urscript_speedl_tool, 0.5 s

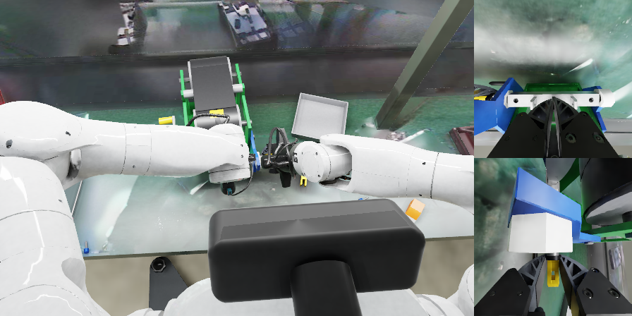R 86 790 462, -44 76 48, -12 -58 81, 16. L -38 766 429, -8 90 43, -99 -1 -15, 6. Camera 872, 0 87 50, 100 0 0

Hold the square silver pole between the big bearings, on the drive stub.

speedl(in_tool([0.010, 0.000, 0.004, 0.00, 0.00, 0.00]), a=5) # right
rq_move(255) # right
speedl(in_tool([0.000, -0.001, -0.001, 0.00, 0.00, 0.00]), a=5) # left
rq_move(255) # left
